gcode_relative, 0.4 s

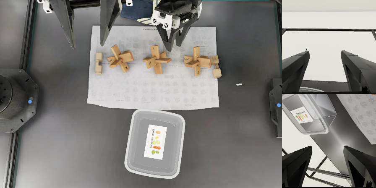R 124 -47 210, -64 11 -76, 59 -58 -57, 41. L 33 114 426, -99 -10 1, -10 99 -2, 41. Camera -141 14 790, 22 3 -98, 3 -100 -2

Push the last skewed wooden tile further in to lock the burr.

T1 G91 G1 X0.1 Y0.0 Z0.2
T2 G91 G1 X0.0 Y0.0 Z0.0 A0.0 B0.0 C0.0 S41.4
